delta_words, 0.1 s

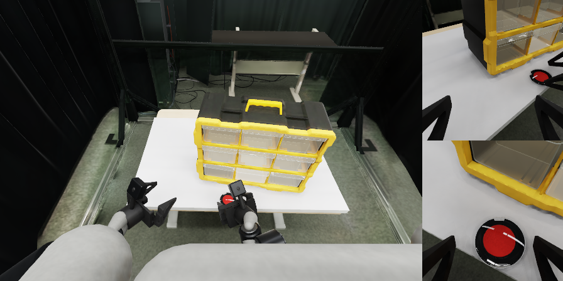R 66 667 355, -36 54 76, 91 0 42, 78. L -145 571 330, 61 26 75, 77 0 -63, 84. Camera 704, 0 72 70, 100 0 0

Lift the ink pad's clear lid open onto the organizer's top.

R right 2 down 5 away 5 tipaway 0 close 4 L right 0 tipaway 0 open 1
